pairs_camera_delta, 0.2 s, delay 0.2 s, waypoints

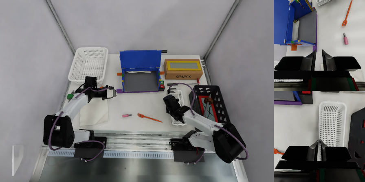R 233 110 989, 9 -24 97, 99 -6 -11, 7. L -144 18 945, 84 3 54, 4 99 -11, 20. Camera 960, 0 -51 -86

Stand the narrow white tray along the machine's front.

R: position x=+0 y=-10 z=-16 rotation rx=+0.0 ry=+0.0 rz=+0.1 grip=-7 | L: position x=+0 y=+0 z=+0 rotation rx=-0.3 ry=-0.3 rz=-0.2 grip=+1
